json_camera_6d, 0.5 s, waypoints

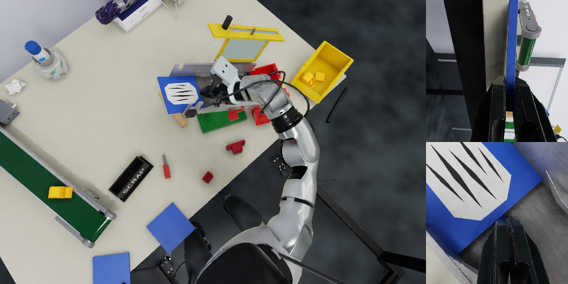R -25 -134 706, -84 -8 54, 37 -80 46, 0. L -247 406 739, -60 -77 20, 1 -25 -97, 6. Camera 823, 0 -26 -96
{"right": {"position": [-0.025, -0.134, 0.706], "rotation": [-0.392, -0.591, -0.705, 0.375, -0.803, 0.464], "gripper": 0.000}, "left": {"position": [-0.247, 0.406, 0.739], "rotation": [-0.799, 0.580, -0.158, 0.007, -0.254, -0.967], "gripper": 0.006}}

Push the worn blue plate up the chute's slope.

{"right": {"position": [-0.025, -0.134, 0.706], "rotation": [-0.392, -0.591, -0.705, 0.377, -0.802, 0.463], "gripper": 0.000}, "left": {"position": [-0.245, 0.407, 0.740], "rotation": [-0.801, 0.578, -0.157, 0.006, -0.255, -0.967], "gripper": 0.030}}
